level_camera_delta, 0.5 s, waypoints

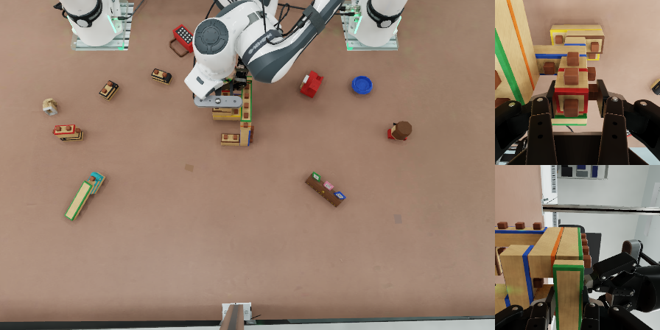R -13 873 574, -26 -1 -96, 1 -100 1, 31. L -58 870 532, 1 97 26, -100 0 2, 43. Camera 1050, 1 95 32, 100 -2 0

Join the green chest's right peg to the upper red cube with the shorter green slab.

R500499483501500499469 L498500512502499499460
